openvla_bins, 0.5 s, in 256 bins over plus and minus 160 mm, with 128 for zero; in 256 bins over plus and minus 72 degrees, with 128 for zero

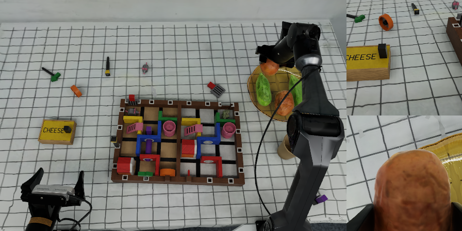R 327 -180 897, 0 10 99, 98 22 -3, 58. L -303 160 728, 4 -69 72, 100 9 4, 102. Camera 866, 2 -42 -91

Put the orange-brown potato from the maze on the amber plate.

156 143 163 121 129 131 43 128 128 128 128 128 128 255
